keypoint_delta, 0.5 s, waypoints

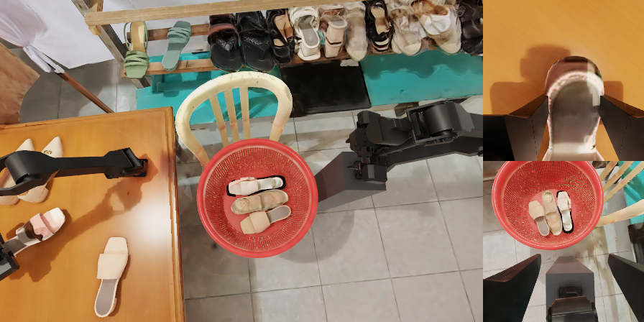R 296 718 222, -41 91 2, 4 0 100, 71. L -742 865 -47, -22 96 -18, -66 -1 75, 44. Camera 921, -1 96 27, 100 1 0

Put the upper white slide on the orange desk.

R497501501502501496503500505 L485509517530501474471500539
